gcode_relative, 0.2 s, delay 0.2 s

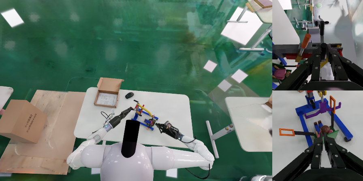R 360 -242 102, 56 67 -48, 71 -69 -13, 4. L 456 12 239, 71 -70 -1, 0 -2 100, 13. Camera -116 -36 1495, 52 0 -85, 3 -100 1

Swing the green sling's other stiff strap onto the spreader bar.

T1 G91 G1 X-28.4 Y22.9 Z-3.1 A-3.2 B-2.6 C8.9 S3.3
T2 G91 G1 X0.0 Y0.0 Z0.0 A0.0 B0.0 C0.0 S4.8
